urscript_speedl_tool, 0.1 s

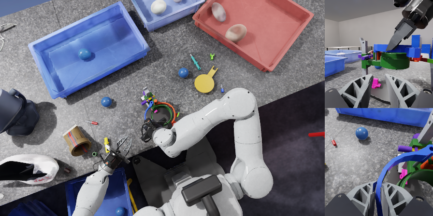R -73 1057 184, -42 77 48, 75 0 66, 7. L -172 1097 109, 59 -6 80, 81 0 -59, 17. Camera 1257, 0 97 24, 100 0 0

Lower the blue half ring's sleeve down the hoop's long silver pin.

speedl(in_tool([-0.012, 0.003, 0.012, 0.00, 0.00, 0.00]), a=5) # right
rq_move(255) # right
speedl(in_tool([0.000, 0.000, 0.000, 0.00, 0.00, 0.00]), a=5) # left
rq_move(197) # left
